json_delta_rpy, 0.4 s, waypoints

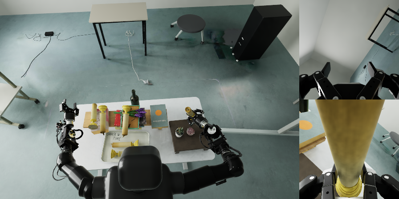R 487 -375 267, 81 35 -48, 56 -71 43, 41. L 605 522 303, 99 13 10, 14 -45 -88, 87. Camera -82 -48 1383, 53 -2 -85, -4 -100 0

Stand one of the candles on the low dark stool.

{"right": {"position": {"x": -21.0, "y": -51.8, "z": -12.4}, "rotation": {"roll": 17.6, "pitch": 10.4, "yaw": -17.2}, "grip": 0.00}}
